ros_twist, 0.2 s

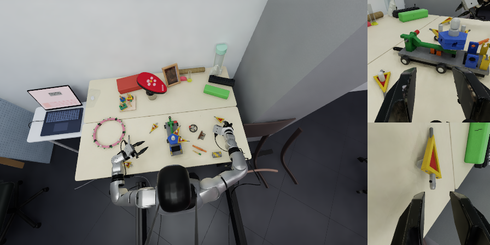R 386 -335 61, 78 -11 -61, 59 -18 79, 27. L 276 188 121, 49 -86 -14, -87 -49 0, 37. Camera 45 -41 994, 38 -2 -93, -9 -100 -2

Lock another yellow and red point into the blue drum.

right_twist: {linear: {x: 0.033, y: -0.014, z: -0.044}, angular: {x: -0.04, y: -0.05, z: 0.00}}
right_gripper: {position: 0.027}
left_twist: {linear: {x: 0.000, y: 0.000, z: 0.000}, angular: {x: 0.00, y: 0.00, z: 0.00}}
left_gripper: {position: 0.038}
